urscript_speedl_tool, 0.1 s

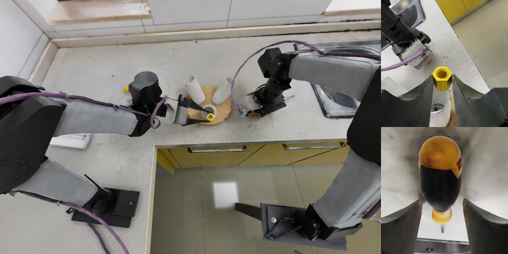R 292 542 331, 7 100 4, -39 -1 92, 52. L 34 423 224, 97 6 -22, -22 47 -86, 24. Camera 555, -4 91 41, 100 5 0

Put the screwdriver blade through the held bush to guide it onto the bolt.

speedl(in_tool([0.000, 0.000, 0.000, 0.00, 0.00, 0.00]), a=5) # right
rq_move(101) # right
speedl(in_tool([-0.001, -0.001, -0.004, 0.00, 0.00, 0.00]), a=5) # left
rq_move(255) # left
